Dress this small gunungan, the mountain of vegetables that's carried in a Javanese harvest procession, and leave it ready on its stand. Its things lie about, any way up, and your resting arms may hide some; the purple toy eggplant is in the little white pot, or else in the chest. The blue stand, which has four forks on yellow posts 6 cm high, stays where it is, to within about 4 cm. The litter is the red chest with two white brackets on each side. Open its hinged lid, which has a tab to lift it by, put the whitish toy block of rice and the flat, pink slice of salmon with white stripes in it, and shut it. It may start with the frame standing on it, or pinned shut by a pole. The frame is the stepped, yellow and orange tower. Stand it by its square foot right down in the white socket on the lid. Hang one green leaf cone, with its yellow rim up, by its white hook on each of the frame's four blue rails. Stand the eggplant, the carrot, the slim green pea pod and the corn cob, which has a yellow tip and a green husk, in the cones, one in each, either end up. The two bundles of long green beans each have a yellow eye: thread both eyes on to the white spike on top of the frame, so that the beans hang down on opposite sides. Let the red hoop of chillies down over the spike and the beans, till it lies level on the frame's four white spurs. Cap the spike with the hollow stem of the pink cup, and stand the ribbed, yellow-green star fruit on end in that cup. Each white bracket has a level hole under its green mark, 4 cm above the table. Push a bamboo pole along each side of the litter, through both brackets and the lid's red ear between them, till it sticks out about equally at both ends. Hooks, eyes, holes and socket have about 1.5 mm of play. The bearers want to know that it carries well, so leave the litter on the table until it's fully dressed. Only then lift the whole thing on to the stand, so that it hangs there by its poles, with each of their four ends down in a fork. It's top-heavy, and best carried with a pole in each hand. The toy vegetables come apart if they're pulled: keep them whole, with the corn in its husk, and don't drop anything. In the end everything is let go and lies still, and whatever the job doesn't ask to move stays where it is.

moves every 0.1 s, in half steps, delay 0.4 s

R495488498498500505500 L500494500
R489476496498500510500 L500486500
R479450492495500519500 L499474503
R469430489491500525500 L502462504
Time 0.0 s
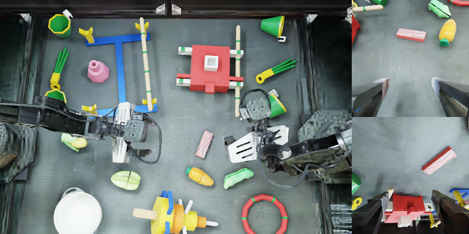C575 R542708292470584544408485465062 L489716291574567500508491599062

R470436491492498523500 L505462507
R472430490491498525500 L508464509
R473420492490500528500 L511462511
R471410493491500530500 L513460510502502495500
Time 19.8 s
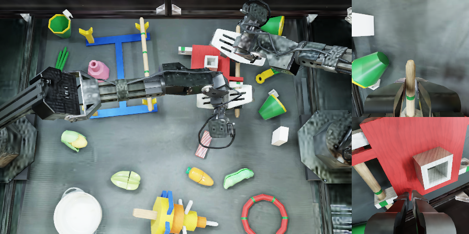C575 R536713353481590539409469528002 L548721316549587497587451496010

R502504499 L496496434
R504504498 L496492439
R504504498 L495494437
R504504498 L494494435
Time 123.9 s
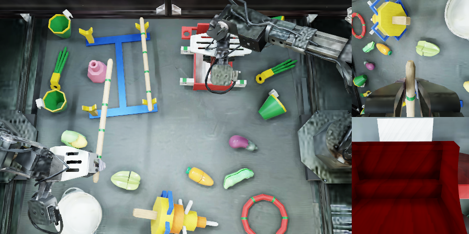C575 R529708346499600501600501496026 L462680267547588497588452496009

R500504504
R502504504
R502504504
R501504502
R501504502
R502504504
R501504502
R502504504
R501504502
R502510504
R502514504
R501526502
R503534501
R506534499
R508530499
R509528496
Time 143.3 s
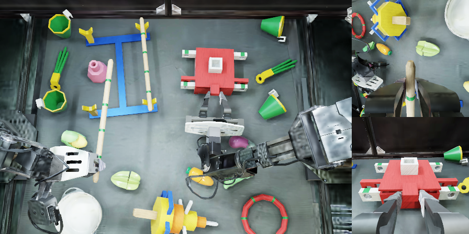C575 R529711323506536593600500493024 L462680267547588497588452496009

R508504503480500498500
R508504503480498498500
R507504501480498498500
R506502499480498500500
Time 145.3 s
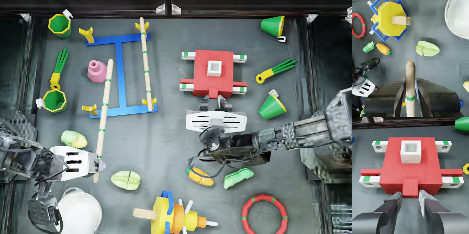C575 R528712321501566575600502496024 L462680267547588497588452496009

R506512499
R506512499
R504512500
R502508499
R504510498
R504508498
R504508500
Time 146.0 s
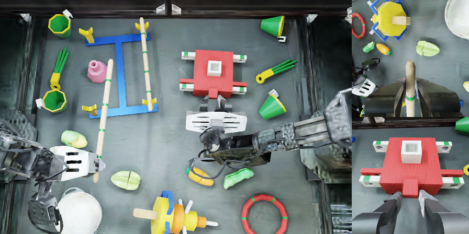C575 R528712321501566575600502497024 L462680267547588497588452496009

R504508500
R504508500
R504508500
R502508499
R504508500
R502508499
R504508500499500498537
R504508500499500498537
R504502500500502500524
R503498501500502500506
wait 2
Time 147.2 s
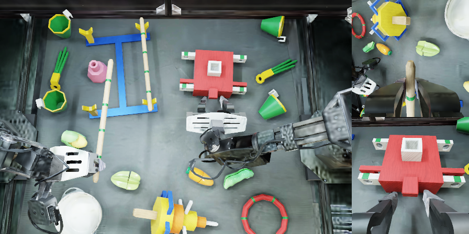C575 R528714320500566575600501499055 L462680267547588497588452496009

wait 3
R502494499
R500494496
R497484484
R496474471
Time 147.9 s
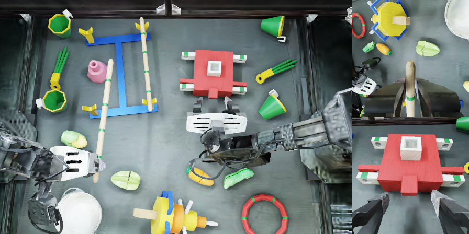C575 R528714320501566575600501498061 L462680267547588497588452496009

R492464462
R489458459
R491462463
R492466466499496503500
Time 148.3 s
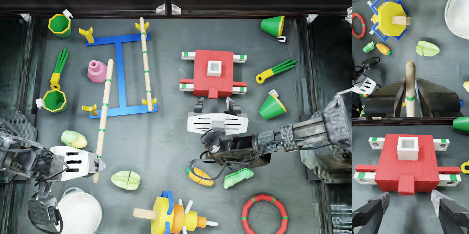C575 R530713319503566575600499497061 L462680267547588497588452496009

R495476467499488503500
R495484467499482503500
R501494462498472501500
R503500457497464499500
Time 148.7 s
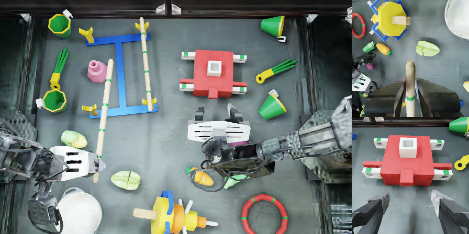C575 R529708313503566575600499497061 L462680267547588497588452496009

R502500449497458499500
R500500444499454498500
R492496436499452498500
R489494433498452501500
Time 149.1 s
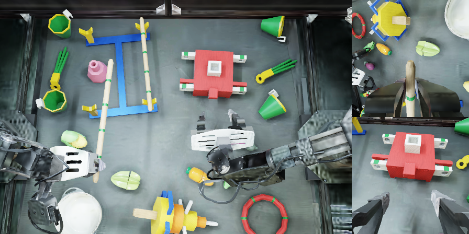C575 R530707306492567574599500511061 L462680267547588497588452496009

R484492426498454501500
R481492421496454502500
R487494445499470503500
R491494443499472503500
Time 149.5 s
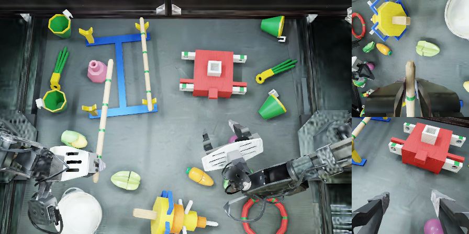C575 R529707296473568568593499538061 L462680267547588497588452496009

R489492433499468503500
R489492439498470501500
R494492435498468501500
R495494428499466503500
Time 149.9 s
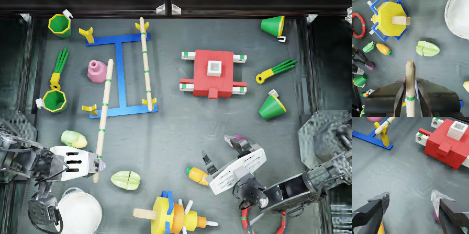C575 R527706285459568561583500556061 L462680267547588497588452496009

R498494434499470503500
R500498428498468501500
R501500426498466501500
R502500434498470501500
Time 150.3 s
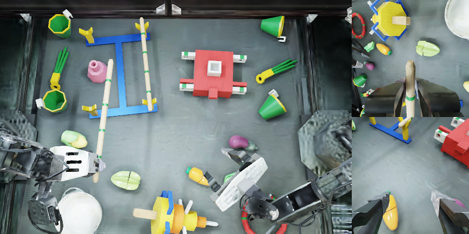C575 R525705273448568551571502571061 L462680267547588497588452496009

R504504429498468501500
R503506425500464500500
R502504438500470500500
R496512439502468499500
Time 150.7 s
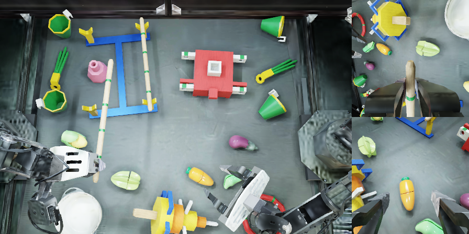C575 R525705262440569541559503581061 L462680267547588497588452496009

R488516442501468497500
R489514444501470497500
R483512451502474499500
R477508457501478502500
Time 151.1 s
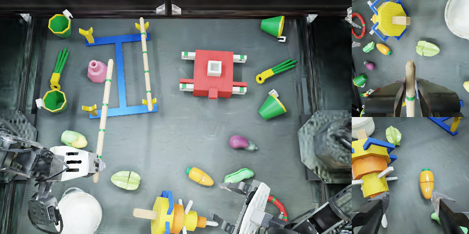C575 R525706250433569528542504591061 L462680267547588497588452496009

R476506465501482502500
R477504471501484502500
R479502476500488500500
R483498486498492501500
